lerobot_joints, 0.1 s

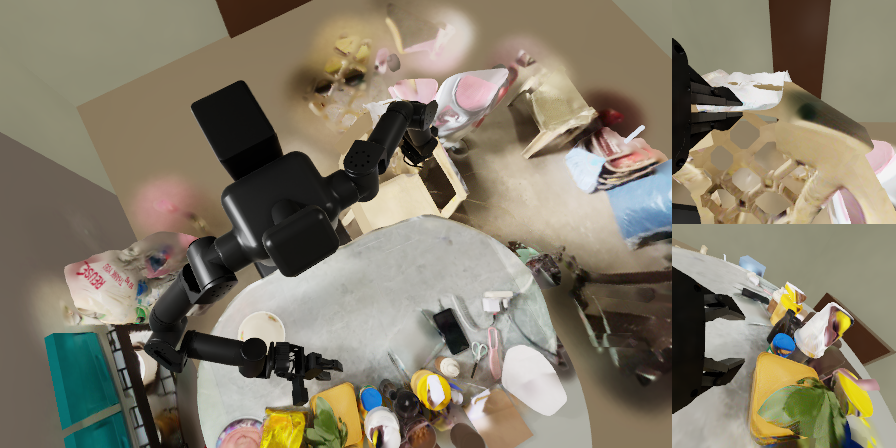R joints -11 -56 45 -117 -98 10 -23, 429 -122 156, 63 53 -57, 10 -78 -61, 61. L joints -110 123 -173 -71 145 20 84, -289 605 80, -94 1 -34, 34 0 -94, 9. Camera 269 -19 1409, -22 13 -97, 52 86 0
{"right_j1.pos": -10.6, "right_j2.pos": -56.1, "right_j3.pos": 44.7, "right_j4.pos": -116.7, "right_j5.pos": -98.0, "right_j6.pos": 10.4, "right_j7.pos": -23.2, "right_grip.pos": 57, "left_j1.pos": -110.0, "left_j2.pos": 122.6, "left_j3.pos": -173.3, "left_j4.pos": -71.2, "left_j5.pos": 145.0, "left_j6.pos": 19.6, "left_j7.pos": 83.5, "left_grip.pos": 8}

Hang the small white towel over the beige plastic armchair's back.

{"right_j1.pos": -10.6, "right_j2.pos": -56.1, "right_j3.pos": 44.7, "right_j4.pos": -116.7, "right_j5.pos": -98.0, "right_j6.pos": 10.4, "right_j7.pos": -23.2, "right_grip.pos": 56, "left_j1.pos": -110.9, "left_j2.pos": 122.7, "left_j3.pos": -173.9, "left_j4.pos": -70.7, "left_j5.pos": 145.1, "left_j6.pos": 19.7, "left_j7.pos": 83.7, "left_grip.pos": 0}
